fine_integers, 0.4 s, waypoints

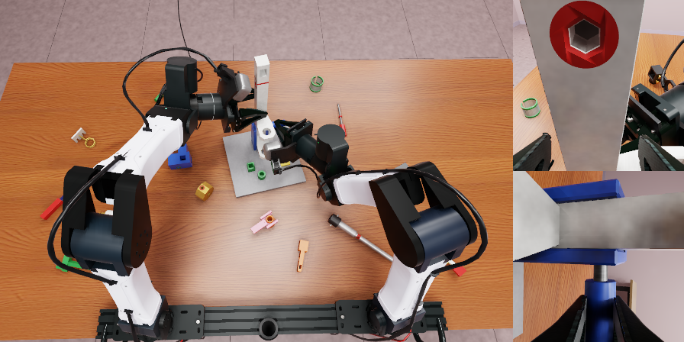R 460 -37 114, 76 60 -25, 28 5 96, 17. L 456 15 217, 20 -95 -24, -98 -20 -1, 54. Camera 58 35 795, 37 -1 -93, -2 -100 1
46047,-3744,11389,10754,18965,15595,1654,45555,1544,21739,15519,-12718,12212,5446

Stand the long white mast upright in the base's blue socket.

44909,-1933,10644,10024,19349,16088,0,44976,4834,22240,15752,-12631,12169,5478
